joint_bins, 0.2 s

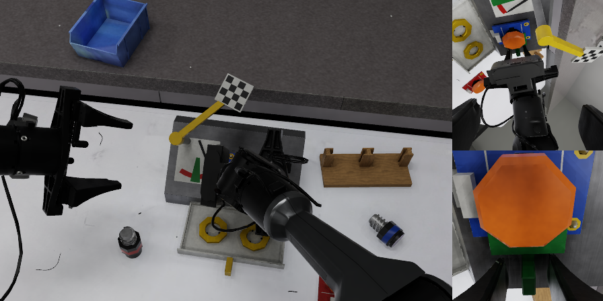R joints 40 126 -96 -40 50 -22, 450 -51 77, 57 -16 -81, 82 2 57, 30. L joints 4 87 -58 -67 55 -28, 355 160 234, 45 -72 -52, 68 -9 73, 76. Camera 18 -46 758, 57 10 -81, 18 -98 0

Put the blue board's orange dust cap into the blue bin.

127 127 130 127 127 128 77 128 128 127 126 128 203 197
